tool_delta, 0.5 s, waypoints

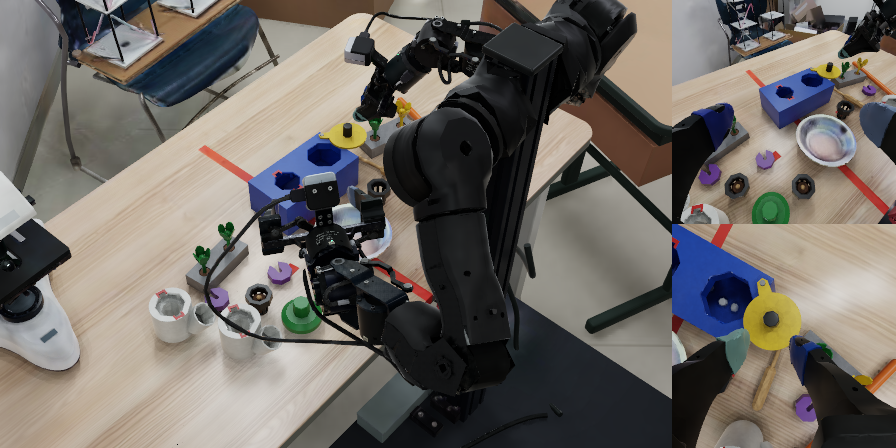R 45 988 1152, -56 81 16, 26 0 96, 33. L -31 887 844, -19 20 96, 98 -2 20, 100. Camera 1126, 0 74 67, 100 0 0

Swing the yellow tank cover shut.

R501497504502499499499
